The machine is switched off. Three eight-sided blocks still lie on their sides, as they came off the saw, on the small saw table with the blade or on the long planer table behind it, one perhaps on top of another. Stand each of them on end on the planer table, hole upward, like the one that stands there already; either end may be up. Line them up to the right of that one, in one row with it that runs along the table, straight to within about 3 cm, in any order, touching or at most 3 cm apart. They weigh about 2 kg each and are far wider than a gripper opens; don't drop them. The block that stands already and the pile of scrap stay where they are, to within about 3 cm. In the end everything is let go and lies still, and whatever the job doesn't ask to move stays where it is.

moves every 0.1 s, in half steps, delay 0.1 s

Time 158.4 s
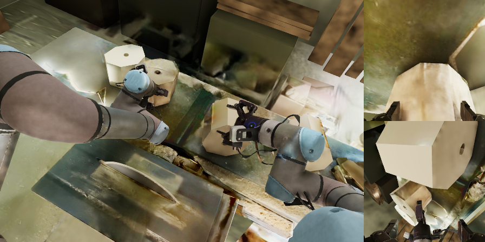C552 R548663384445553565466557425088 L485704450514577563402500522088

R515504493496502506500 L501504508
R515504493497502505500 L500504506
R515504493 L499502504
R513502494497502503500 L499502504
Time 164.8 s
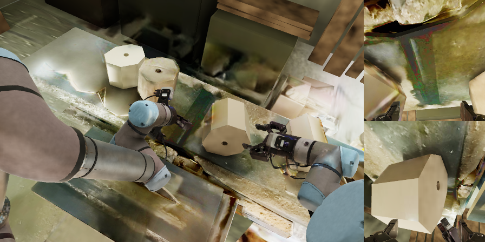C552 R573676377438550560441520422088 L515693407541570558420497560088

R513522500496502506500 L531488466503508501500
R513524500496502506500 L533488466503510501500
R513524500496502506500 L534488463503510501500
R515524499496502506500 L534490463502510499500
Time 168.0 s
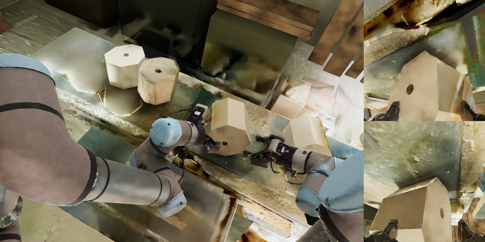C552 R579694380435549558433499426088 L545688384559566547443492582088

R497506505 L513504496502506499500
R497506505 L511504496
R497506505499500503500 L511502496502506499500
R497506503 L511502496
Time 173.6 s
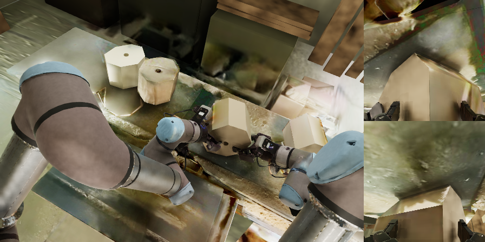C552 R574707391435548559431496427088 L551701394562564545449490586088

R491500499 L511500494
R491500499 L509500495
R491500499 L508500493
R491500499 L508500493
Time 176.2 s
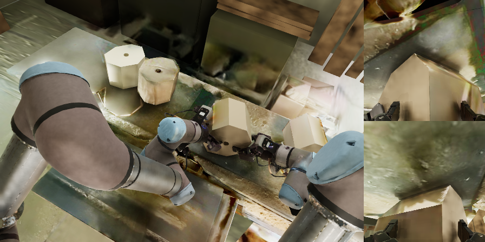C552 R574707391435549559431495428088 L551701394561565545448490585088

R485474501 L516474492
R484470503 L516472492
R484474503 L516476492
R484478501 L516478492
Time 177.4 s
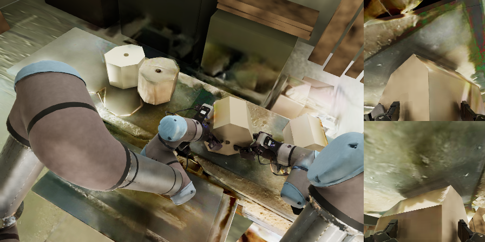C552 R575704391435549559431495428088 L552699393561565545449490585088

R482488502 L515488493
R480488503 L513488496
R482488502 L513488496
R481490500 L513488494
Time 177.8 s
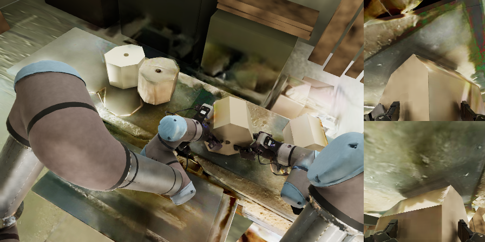C552 R575704391435549559431495428088 L552699394561565545449490585088

R481490500 L515488493
R481490500 L515488493
R482488502 L515488493
R482488502 L513488496
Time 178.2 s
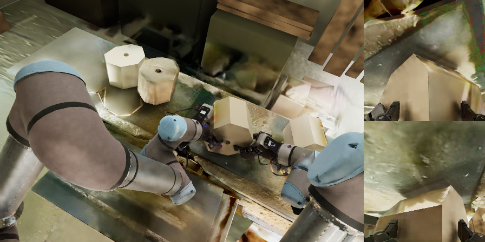C552 R575704391435548559431495428088 L552699393561565545449490585088

R481490500 L513488496
R483490499 L515488493
R483490499 L515488493
R479482501498498501500 L513480494
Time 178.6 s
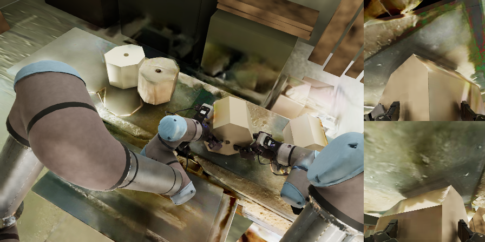C552 R575704391435549559431495428088 L551699393561565545449490585088

R477472501496498501500 L509472497497502499500
R472462503484498503500 L506462498485502501500
R467454503477496506500 L500454500475502502500
R463450502465496508500 L496448499463502504500
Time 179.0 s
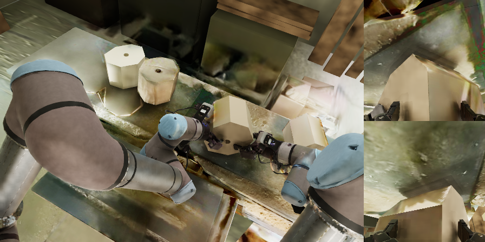C552 R574702391435551557431491428088 L551697394560567543449492585088

R458448501456496508500 L492446501455500504500
R458452501464496506500 L492454503461500504500
R456452502460496507500 L491454503460500505500
R458454501459496509500 L492454501455500504500
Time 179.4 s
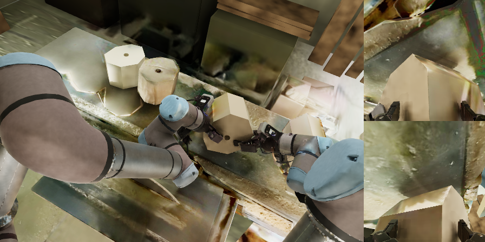C552 R572698391433558547432477430088 L549693395558575531448505585088

R457454504453496509500 L491454503451500506500
R453452505449496511500 L489454506447500505500
R450450508446496509500 L484456509446498508500
R450452508446496509500 L484458509443498506500
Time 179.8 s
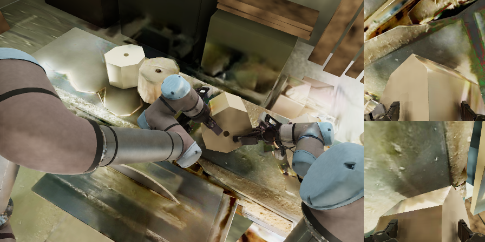C552 R570695391430563533434461436088 L547689396555582515447521582088

R453456509444496510500 L486462509443498506500
R453462509444496510500 L488466508443500506500
R451468512442498511500 L487474511444498508500
R450470515444498510500 L485478513444498508500
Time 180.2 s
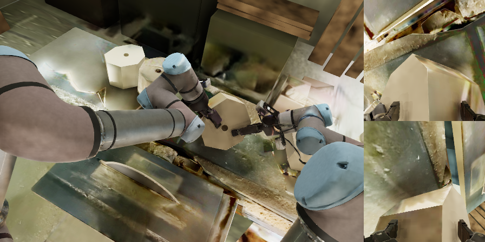C552 R567691392427567517436444447088 L544686397552586496445537575088

R453476516445498512500 L488484515441498507500
R454480515445496512500 L488488515441500507500
R453484518443496513500 L489492516441500507500
R452486520442496511500 L487496519441498507500
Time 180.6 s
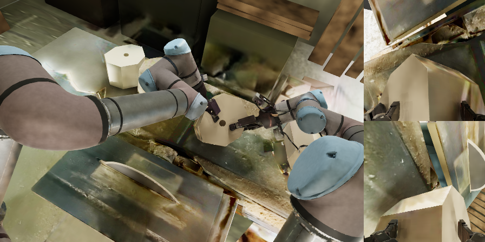C552 R564690393424565501440430461088 L542685400548584475442552563088

R453490522442496511500 L485500520443498506500
R453494522442496511500 L487504519443498506500
R455500523442498511500 L489510518443498506500
R455504523442498511500 L488512521441498507500
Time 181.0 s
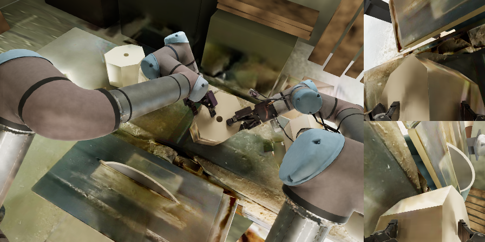C552 R561691395422560484443421479088 L539686402545578456439563549088

R454506526444498510500 L489516523444498508500
R456508525449498511500 L490516520448498507500
R461506522459498509500 L495514516457498504500
R464508518465498508500 L498514513463498504500
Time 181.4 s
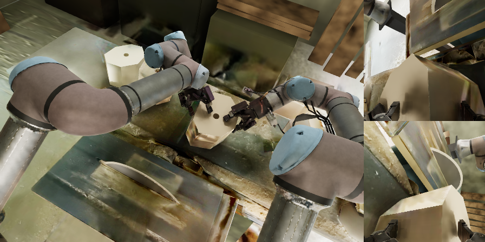C552 R558692398420552471446416497088 L536689405542568440436569533088

R466508518468498506500 L499512511467498503500
R467504515477498506500 L501508508475498502500
R468506513484500503500 L504510505483500499500
R473508509491500503500 L507510502491500499500
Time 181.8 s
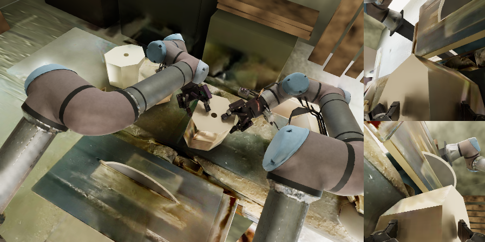C552 R557694399419546464448415507088 L535692407541561432434571523088

R477510506 L508512499
R478510505 L509512497
R478510503 L511510496
R478508505 L511510496
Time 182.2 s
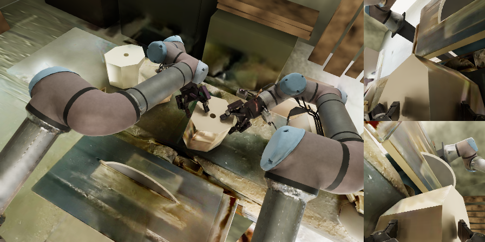C552 R557696399419545463449415509088 L534694407541560431434572522088

R482504504 L508508497
R484502503 L506504498
R488498502 L502500499
R490496501 L500498500
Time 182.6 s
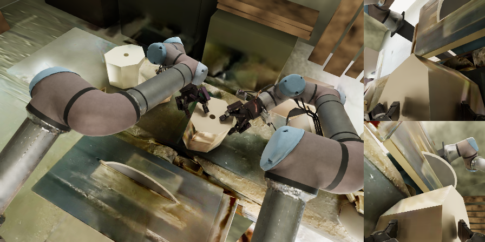C552 R557697399419545463448415509088 L534695407541560431434572522088

R492496501 L498498501
R494496500 L498496501
R497496499 L496496501
L496496501
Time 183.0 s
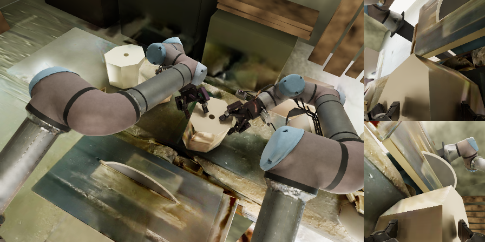C552 R556697399419545463449415509088 L534695408542559431434572522088

R501496497 L494496502
R503496497 L494496502
R505496496 L492498503
R508496497 L491498503
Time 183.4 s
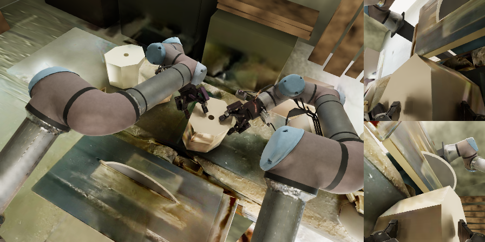C552 R556697399418545463449414509088 L534695408542559431435572522088

R508496497 L491498503
R509498497 L491498503
R509498497 L489496504
R508498497 L489496504
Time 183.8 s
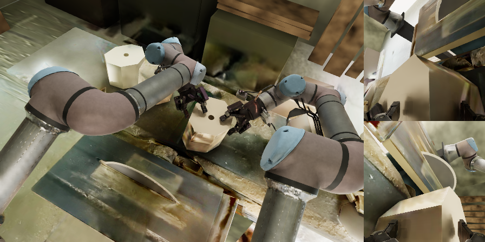C552 R557697399418545463449414509088 L533695408542559431435572522088

R507498496 L491496503
R505498496 L492496503
R503496497 L496496501
R504496499 L496496501
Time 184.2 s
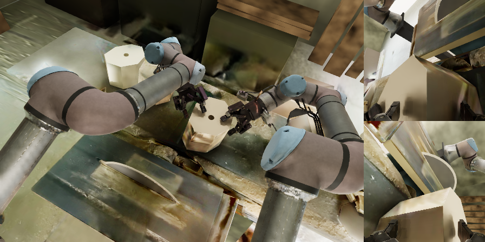C552 R557697398418545463449414509088 L532695408542559431435572522088

R502496499 L498496501
L498496501
hold
hold
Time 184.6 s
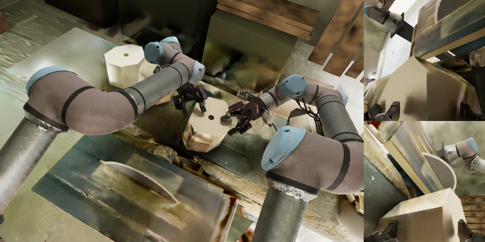C552 R558697398418545463449414509088 L532695408542559431435572522088

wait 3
R504492501502500499500 L497496491501498502500
R509482501504500499500 L492490482503496503500
R514474504506500498500 L487486473506494504500
R518468504508500497500 L485482467508494504500
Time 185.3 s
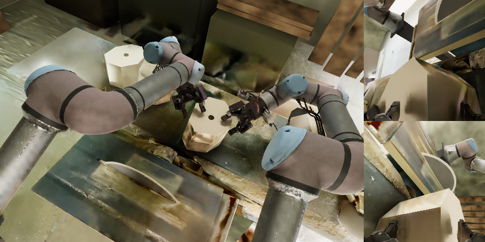C552 R558695398419545464449414508088 L531694407542560432434572522088

R518464504508500497500 L482480464508492504500
R521462506509500497500 L481480462508492506500
R518466504508498497500 L484482465508494504500
R522466501511498496500 L486484465511492507500
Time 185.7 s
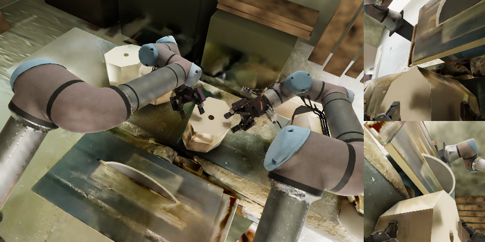C552 R561691399419547465448415505088 L529692403543563435432570522088

R523466501514498497500 L490486463513488508500
R528466497518498496500 L491488461516486509500
R530466496520500496500 L492488458518484511500
R528470495518500496500 L494490462516486509500
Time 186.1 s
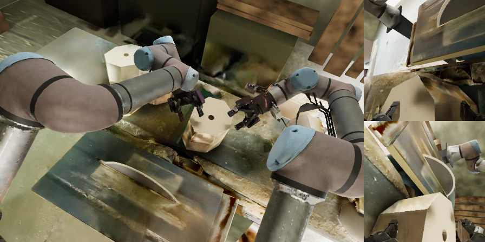C552 R563687399420550467447415500088 L527690399544568441428566523088

R530472494518500496500 L496492463518484511500
R532472494520498496500 L499494465518482511500
R533472491521498493500 L501494464521482512500
R535472491523498492500 L503496463522480514500
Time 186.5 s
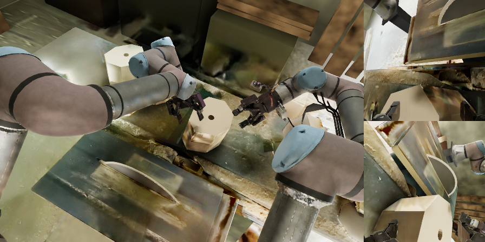C552 R567684398421554471445417493088 L527689394544574449424561523088

R527478493517500494500 L501496472516486511500
R529480492520500496500 L503498472516484511500
R530480490520500496500 L503498472518484511500
R534478489522498495500 L505498471519482513500
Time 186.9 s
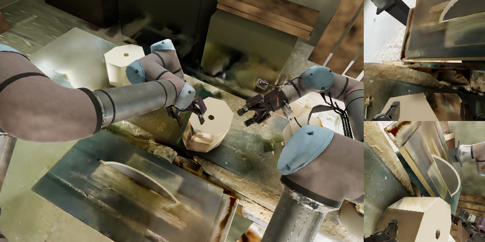C552 R571681397422558476443419486088 L527689390543580458419555522088

R536478488523498494500 L505498471521482512500
R538478487523498494500 L507500470522480514500
R538480487525498494500 L506500468523478513500
R539480485525498494500 L508502468524478515500
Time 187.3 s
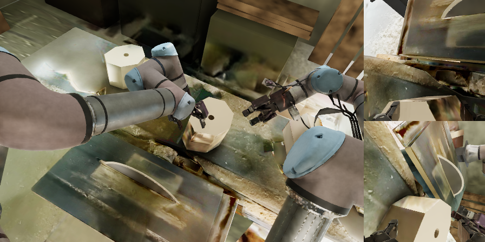C552 R575678395424562481442422478088 L527688387541586469415548520088

R534482487523498492500 L508502472522480514500
R535482486523500492500 L508502474522480514500
R535484486523500492500 L509502476522480514500
R539484485525500494500 L511502475523480513500
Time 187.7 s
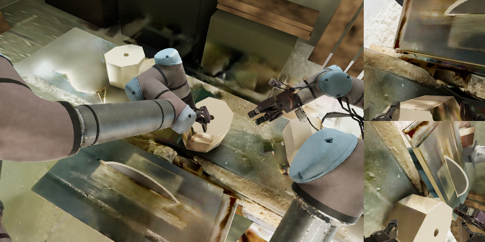C552 R579676394426566487440426470088 L528689383538590481410541516088

R537484485523498494500 L511502475521480512500
R539484485523498494500 L511504475523480511500
R539484485523498494500 L511504477523480513500
R541484484525498494500 L513506477523480513500
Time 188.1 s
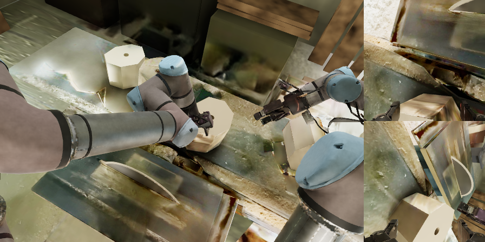C552 R584674392428569493438431463088 L529689381534594492407535512088

R539486485523498494500 L512504479522480514500
R539486485525498494500 L512506479522480514500
R539486485525498494500 L513506481522480514500
R541486484525500494500 L515506480523480513500
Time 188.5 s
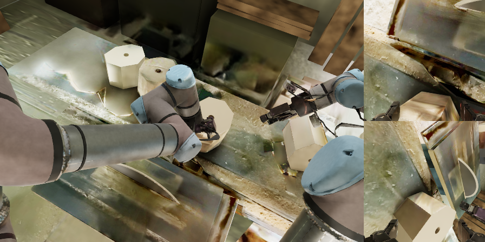C552 R589672390429571500437437456088 L531690378529596504404528507088

R539486485525500494500 L515506480522480514500
R541488484523500492500 L515506482523480513500
R540488482523498492500 L515508482523480513500
R542488482525498492500 L518508484523480513500
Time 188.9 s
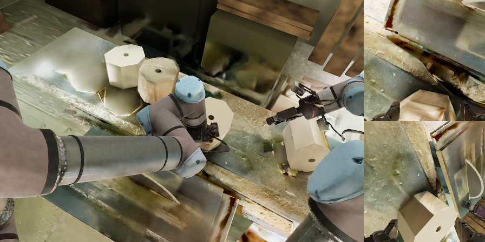C552 R594670388431572507435443449088 L532691376522596515402522502088

R539490483523498494500 L516508486522480514500
R541490484523498494500 L516508486522480514500
R541490484523500494500 L517510488522480514500
R543490484523500494500 L517512488522482514500
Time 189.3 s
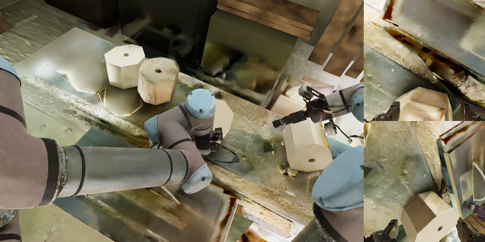C552 R599669386433573513434450444088 L534691374515595526402517495088

R542490482523500494500 L517514488522482514500
R534492487518500496500 L514512491516486511500
R535494486518498496500 L515512493516486509500
R535494486518498496500 L518512496516486509500
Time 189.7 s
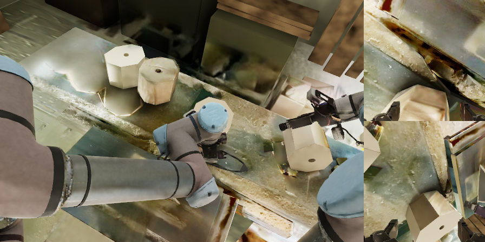C552 R603668384435573520433457439088 L536692373508594534401512489088

R539494485520498496500 L520512496518484511500
R542494482521498493500 L520514497519482513500
R537494485519500494500 L518512496516484511500
R539496483519500494500 L521514499516484511500
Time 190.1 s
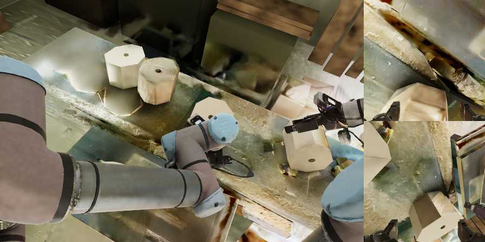C552 R608667382436573525433463436088 L538694373501591541402509483088

R539496485520500496500 L522514501516484511500
R541496484520500496500 L524516503518484511500
R543496484520498496500 L525518504518484511500
R541496484518498496500 L523516505518486511500
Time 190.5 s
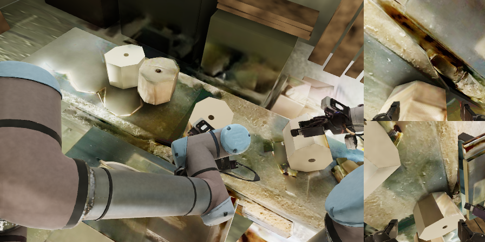C552 R613666380438572531432470433088 L540695373494588547403505477088

R541498484515498495500 L526518508516486509500
R543498484515500495500 L527520512516486509500
R545500483515500495500 L529522518516486509500
R544500481516500497500 L530522520516486509500
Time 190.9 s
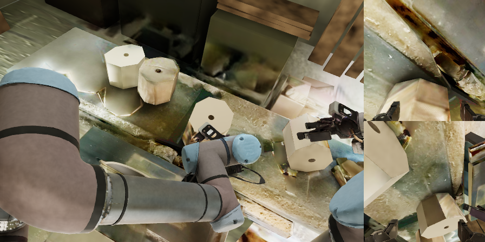C552 R618666377439571535432476431088 L543697374487584553404503472088

R544500481516500497500 L530524522516486509500
R543500484516498497500 L528522520514488510500
R537500485514498497500 L529522524511490509500
R532500489511500496500 L528522528508492506500
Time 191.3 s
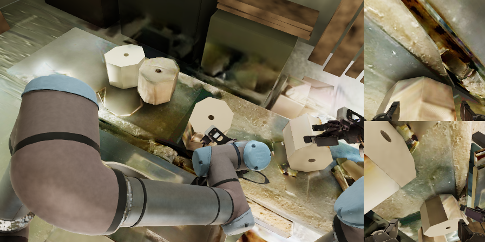C552 R623666375440570539432481429088 L546699377481580557406501467088

R527500491508500497500 L528522533508494504500
R525502492508500497500 L527524535506496504500
R523502492506500498500 L525524538506496504500
R523502492506500498500 L525524538505496503500
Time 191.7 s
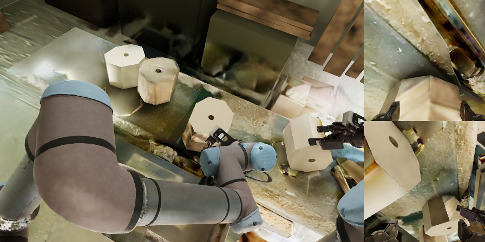C552 R626666374440569541432484428088 L549702380478578559406501465088

R521502493 L524522534505496503500
R527504491506500498500 L515516531
R532504489508500497500 L508512529
R537506485508500499500 L499508528
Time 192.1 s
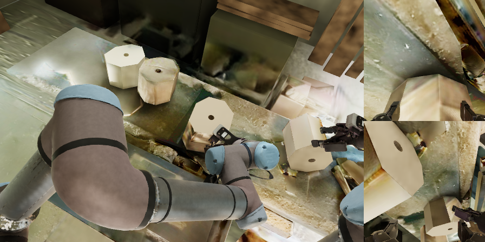C552 R629666373441568543432486428088 L552704384477576560407501463088

R532506489506500500500 L497506522
R534508489 L496504520
R536510488504500501500 L496504518
R536510488 L495504516
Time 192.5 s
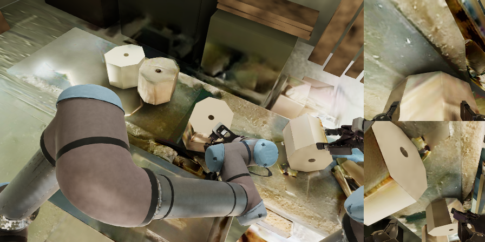C552 R633667371441567545432488428088 L551704387476576560407500463088

R540512489 L496504518
R542514488 L494504519
R544514487 L494504521
R537512490 L495504516
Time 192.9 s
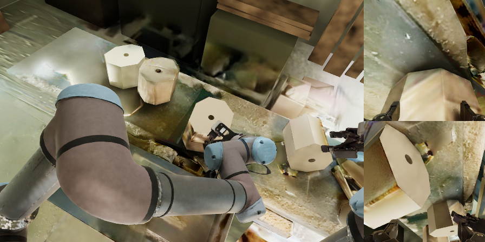C552 R638668370441567546432490428088 L550704389476576560407500463088

R537514490 L493504523
R537516490 L489504531
R539518489 L487504538
R533516491 L488504534
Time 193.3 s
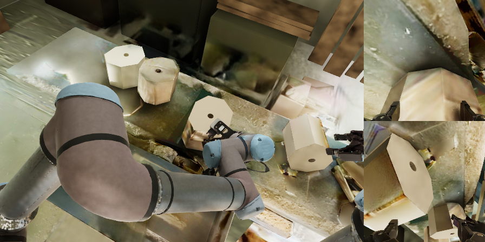C552 R642669368441567546432490428088 L549704392477576560407501463088

R530516494 L487504536
R526516496 L485502539
R524516496 L484502541
R524516496 L484502546
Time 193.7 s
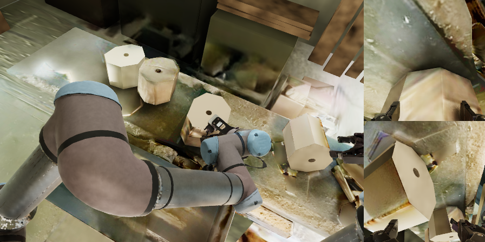C552 R646671367441567546432490428088 L548704396476576560407500463088

R524516496 L482502546
R524516496 L482504546
R522516497 L482504546
R523516499 L482504546
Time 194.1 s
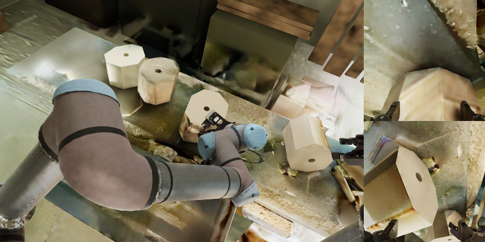C552 R648673367441567546432490428088 L546704401476576560407500463088

R523518499 L482504548
R523518499 L482504548
R521520499 L482502548
R521520499 L482502548
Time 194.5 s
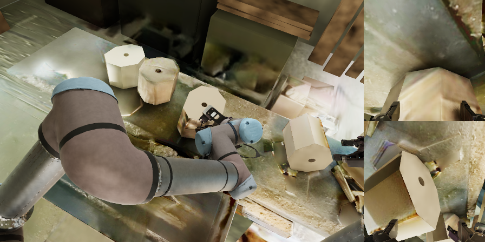C552 R651675366441567546432490428088 L544704407476576560407500463088

R521520499 L482502548
R520520502 L482502548
R520522502 L482504548
R520522502 L482504548
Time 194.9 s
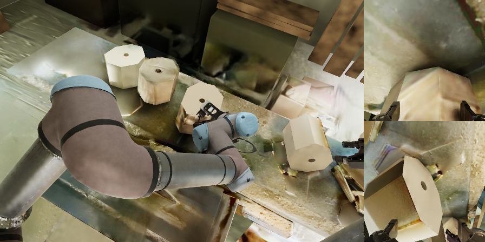C552 R653677366441567546432489428088 L541704412476576560407500463088

R520522502 L480504549
R520522502 L482504546
R518522503 L482504546
R516522503 L482502546
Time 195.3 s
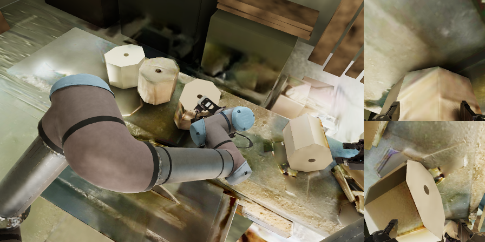C552 R655679366441567546432489428088 L539704418476576560407500463088

R516522505 L482504546
R515520506 L482502546
R514520504 L482502546
R514518504 L483504544
